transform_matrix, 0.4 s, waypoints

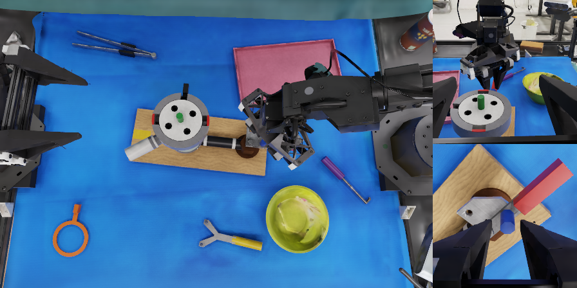R 6 -113 94, 0 -1 -100, -78 -63 1, 24. L -6 179 303, -1 -100 -1, -100 1 3, 67. Camera -129 7 668, 21 -3 -98, 1 -100 3
right matrix: 0.629 -0.778 -0.002 0.006 -0.777 -0.629 -0.013 -0.113 0.009 0.010 -1.000 0.094; gripper: 0.024
left matrix: 0.030 -0.999 -0.011 -0.006 -0.012 0.010 -1.000 0.179 0.999 0.030 -0.012 0.303; gripper: 0.067

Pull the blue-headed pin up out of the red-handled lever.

right matrix: 0.636 -0.772 -0.002 0.003 -0.772 -0.635 -0.021 -0.112 0.014 0.015 -1.000 0.088
left matrix: 0.029 -1.000 -0.011 -0.006 -0.011 0.011 -1.000 0.179 1.000 0.029 -0.011 0.304
